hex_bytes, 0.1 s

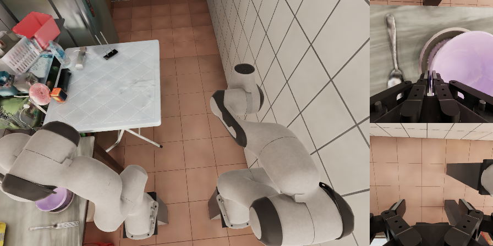R 203 857 487, 2 100 -5, 12 -5 -99, 85. L -715 1067 239, 2 98 -17, 7 -18 -98, 5. Camera 1164, -2 88 48, 100 2 0

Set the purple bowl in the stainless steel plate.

8008008008008008000048007FB82B800800800FFF
